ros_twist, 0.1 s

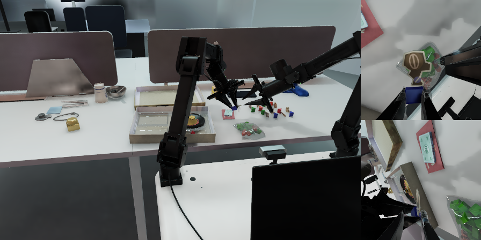R 312 -56 107, 36 74 -57, -45 -40 -80, 24. L 304 0 93, -35 -45 -82, -46 -68 57, 21. Camera -619 366 559, 87 -13 -48, -15 -99 0

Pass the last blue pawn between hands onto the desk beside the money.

right_twist: {linear: {x: -0.001, y: 0.004, z: 0.000}, angular: {x: 0.00, y: 0.00, z: 0.00}}
right_gripper: {position: 0.024}
left_twist: {linear: {x: 0.005, y: -0.005, z: 0.003}, angular: {x: 0.00, y: 0.00, z: 0.00}}
left_gripper: {position: 0.009}
